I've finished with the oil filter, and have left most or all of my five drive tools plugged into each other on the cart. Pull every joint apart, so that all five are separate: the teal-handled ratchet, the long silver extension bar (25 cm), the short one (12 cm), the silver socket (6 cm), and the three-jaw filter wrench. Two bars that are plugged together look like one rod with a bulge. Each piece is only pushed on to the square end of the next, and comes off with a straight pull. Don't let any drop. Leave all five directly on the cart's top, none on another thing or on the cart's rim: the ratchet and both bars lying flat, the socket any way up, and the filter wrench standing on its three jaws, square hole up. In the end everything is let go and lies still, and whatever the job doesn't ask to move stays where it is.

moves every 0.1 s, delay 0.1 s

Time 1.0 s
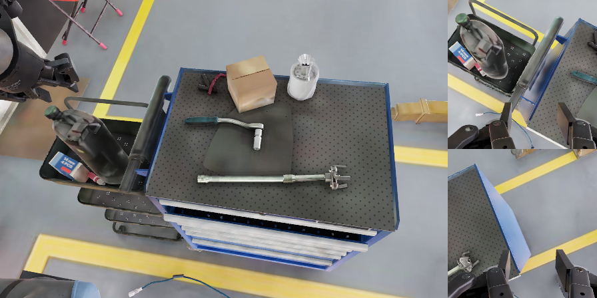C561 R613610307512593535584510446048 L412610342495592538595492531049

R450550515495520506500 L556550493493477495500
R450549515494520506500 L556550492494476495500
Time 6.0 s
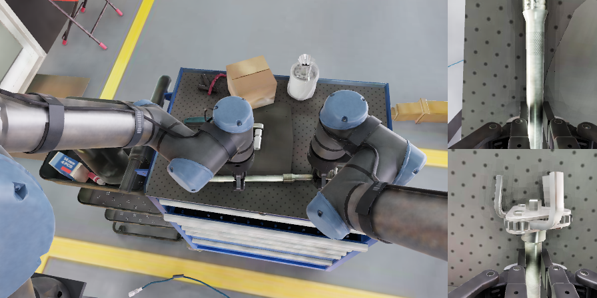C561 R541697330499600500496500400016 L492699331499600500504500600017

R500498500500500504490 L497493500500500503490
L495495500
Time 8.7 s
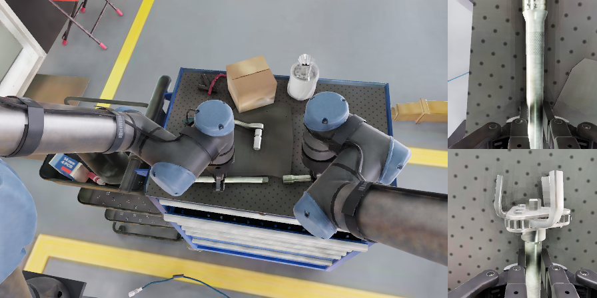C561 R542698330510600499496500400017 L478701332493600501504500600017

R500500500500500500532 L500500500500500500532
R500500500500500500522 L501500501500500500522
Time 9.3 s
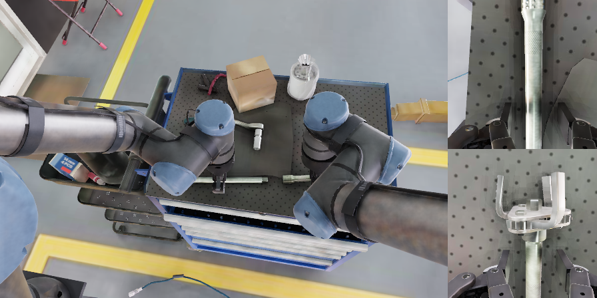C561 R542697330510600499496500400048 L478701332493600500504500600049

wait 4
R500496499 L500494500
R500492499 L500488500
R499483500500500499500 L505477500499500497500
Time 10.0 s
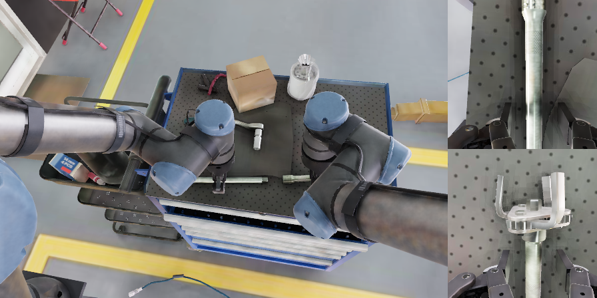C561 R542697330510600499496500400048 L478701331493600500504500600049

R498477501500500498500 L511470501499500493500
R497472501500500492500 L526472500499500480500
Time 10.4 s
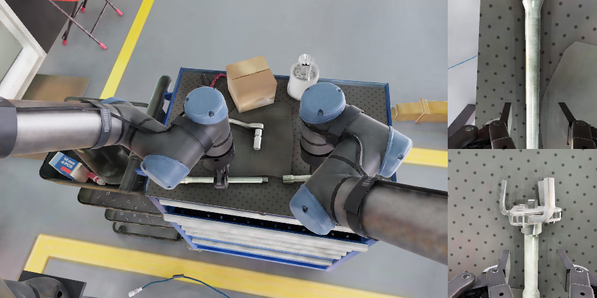C561 R541690330516599499496499400048 L484692331508600499504500600049

R495484501499500472500 L555491499498500456500
R495492500499500471500 L554495498498500456500
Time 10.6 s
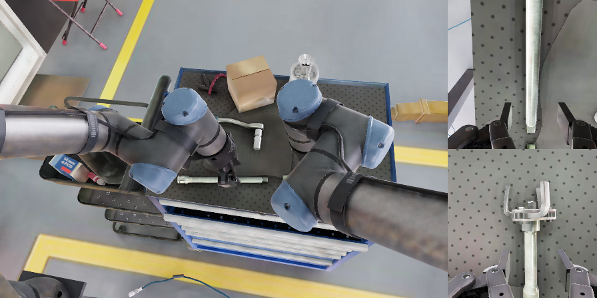C561 R541686330525597499496500400048 L491690331526596499504500600049

R496494500499500474500 L550496498498500458500
R497497500500500481500 L536497498499500469500
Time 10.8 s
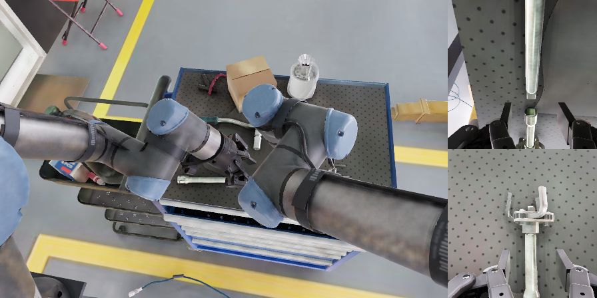C561 R539684330544590498496500400048 L501688331553585498504500600049

R498497500499500487500 L525498499499500479500
R500499499500500494500 L511499500500500492500
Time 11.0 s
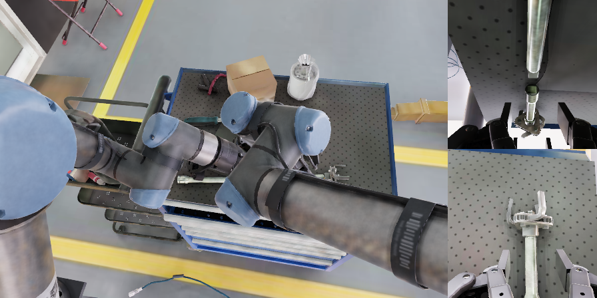C561 R539683330557582498496500400048 L510688330573568497504500600049

L504500501500500496500
hold
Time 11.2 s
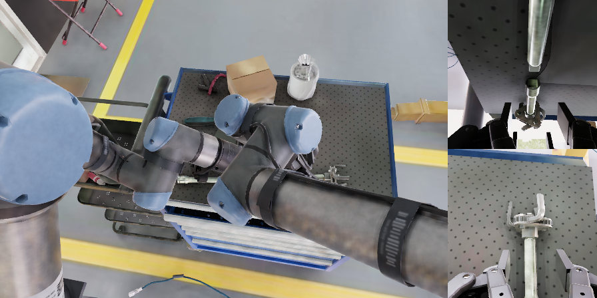C561 R538683330560580498496500400048 L512688330576565497504500600049

hold
hold
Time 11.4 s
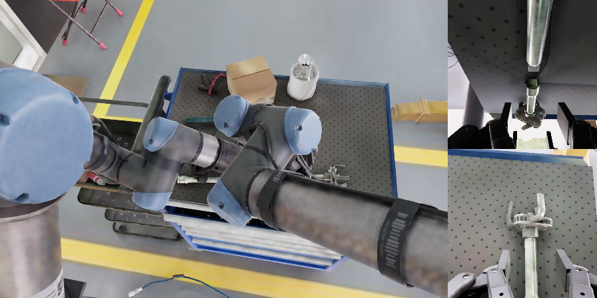C561 R538683330560580498496500400048 L512687330577564497504500600049

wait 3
R502503501 L503503500
R505507501 L507506500
R511515501 L515512500
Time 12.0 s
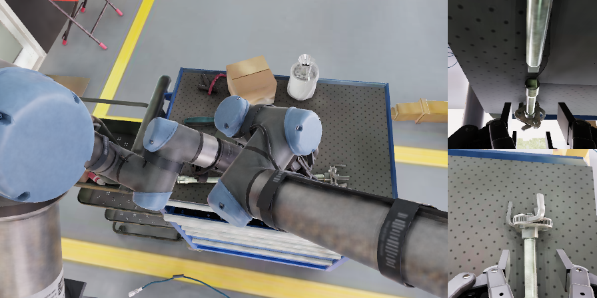C561 R539684330560580498496501400048 L512688330577564497504500600049

R517523500 L521517500
R520527500 L525521500
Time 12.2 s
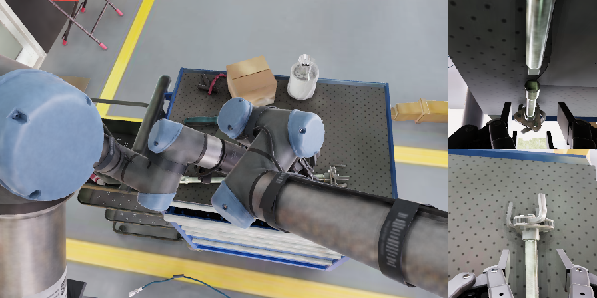C561 R541686330560580498496501400048 L515690330577564497504500600049

R520527500499501500500 L525521500
R516522500 L520517500
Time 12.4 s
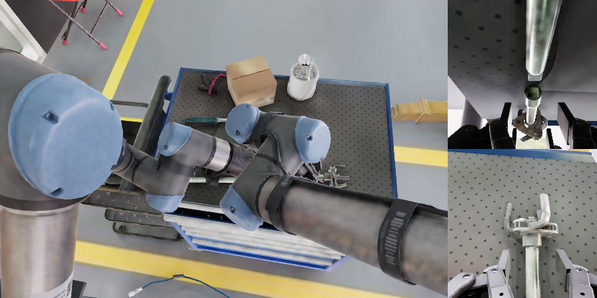C561 R543690330560580498496501400048 L518693330577564497504500600049

R513518499 L516514499
R507512499 L510509499
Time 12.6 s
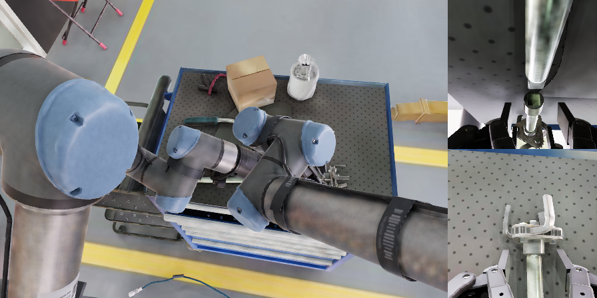C561 R547694330560580497495500400048 L523697330577564497504500600049

R506508500 L507506500
R502503501500500500472 L503501500500500500472
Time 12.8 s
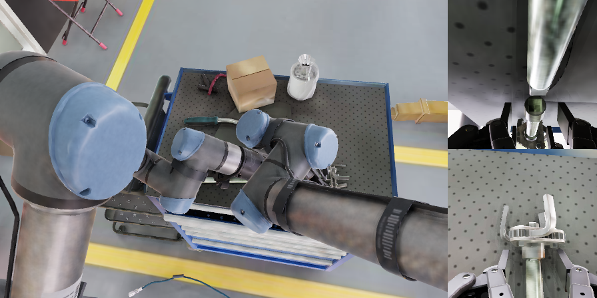C561 R548696330560580497495500400048 L525699330577564497504500600049

R502501500500500500472 L501499500500500500472
R501500500500500500460 L500498500500500500460
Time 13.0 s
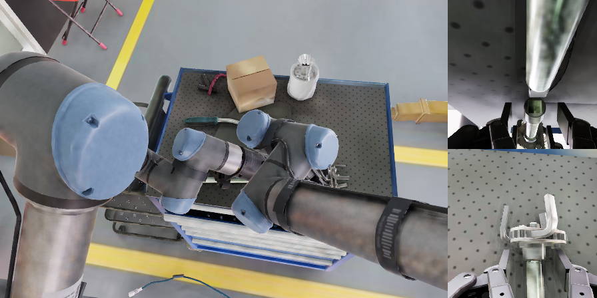C561 R548697330560580497495500400040 L525699330577564497504500600040

R501500500500500500468 L500498500500500500469
R500500500500500500477 L501498500500500500479
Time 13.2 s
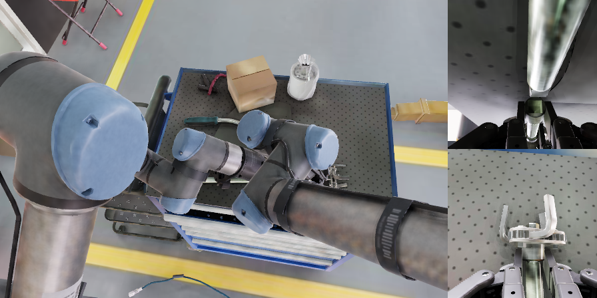C561 R548697330560580497495500400023 L525699330577564497504500600022

R500500500500500500477 L501498500500500500479
R500500500500500500477 L501498501500500500479
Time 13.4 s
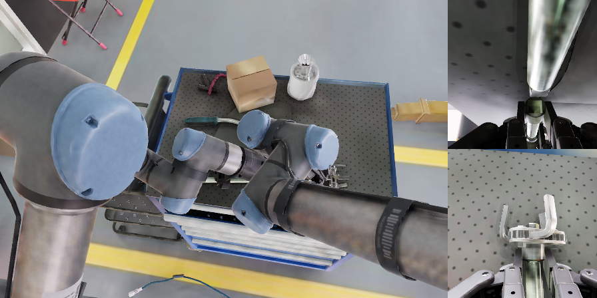C561 R548697330560580497495500400023 L525699330577564497504500600022

hold
hold
hold
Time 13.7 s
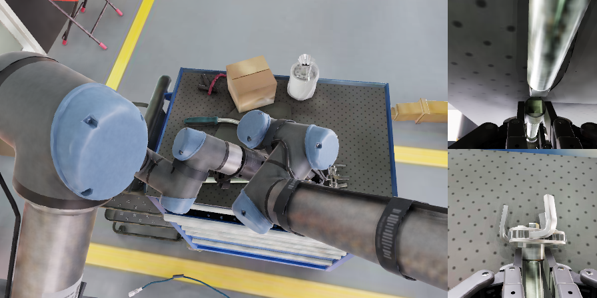C561 R549697330560580497495500400023 L525699330577564497504500600022

hold
hold
R500500500
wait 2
R500498500 L500498500
R500496500 L500496499
R500493500 L500494499
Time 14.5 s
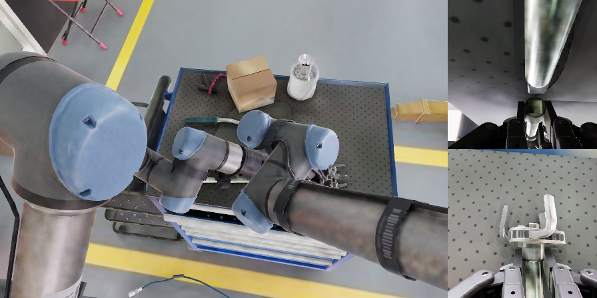C561 R549697330560580497495500400023 L525699330577564497504500600022

R500491500 L499493499
R502492501 L499494499
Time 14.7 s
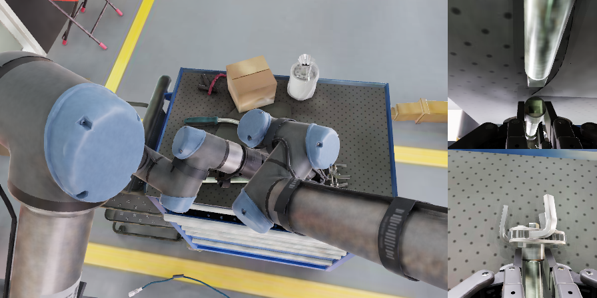C561 R549696329560580497495500400023 L525697330577564497504500600022

R503493501 L499496499
R508495501 L498499500
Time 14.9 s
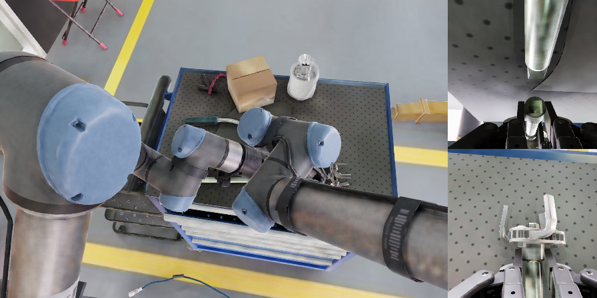C561 R549694329560580497495500400023 L525696330577564497504500600022

R512496500 L497501499
R517497500 L496502499
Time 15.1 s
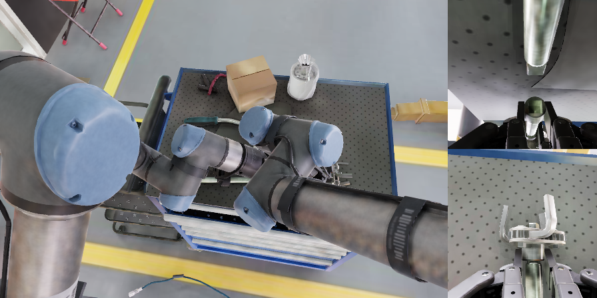C561 R550693329560580497495500400023 L525695330577564497504500600022

R518497500 L497501499
R518495500501500505490 L497500500500500502490
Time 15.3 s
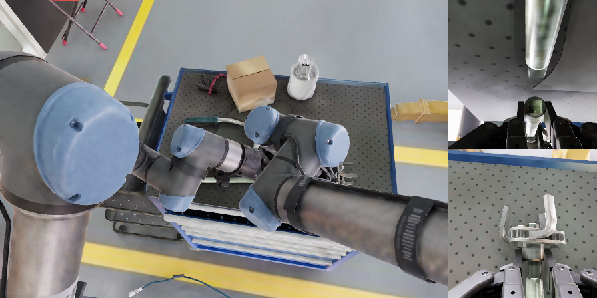C561 R553693329560580497495500400023 L525695330577564497504500600022

R517494500501501510490 L497501500500500503490
R513492500502501521490 L497501500500500506490
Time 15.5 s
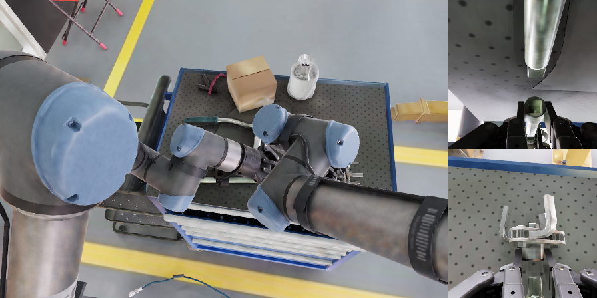C561 R556692329557582498495500400023 L524695330576565497504500600022

R510492500503502528490 L499501499500500508490
R507489500504502536490 L500500499500500510490
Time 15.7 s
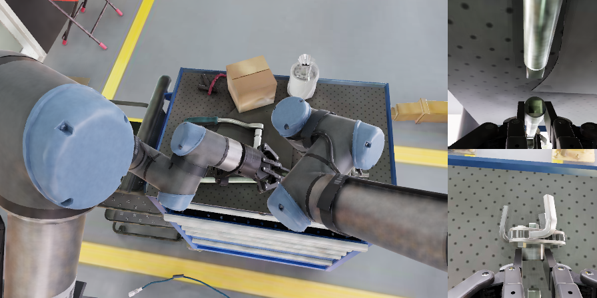C561 R558691329545589498494501400023 L524696330574568497504500600022

R506488500505502538490 L500501499500500510490
R506488500505502539490 L499503499500500508490
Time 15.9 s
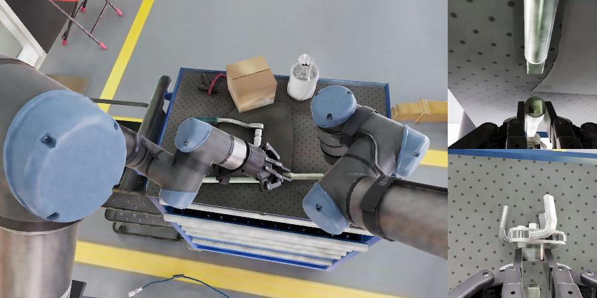C561 R560689329524597500493502400023 L524695330569572497504500600022

R505488500505502539490 L499505499500500507490
R505489501504502540490 L500507500500500504490
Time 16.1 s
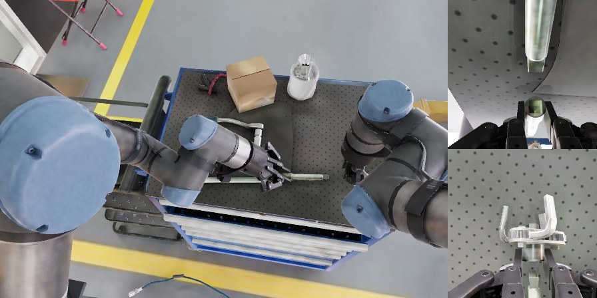C561 R560687329499600503491503400023 L524696330565576497504500600022

R505490501504502540490 L500508500
R506493501504503539490 L500508500
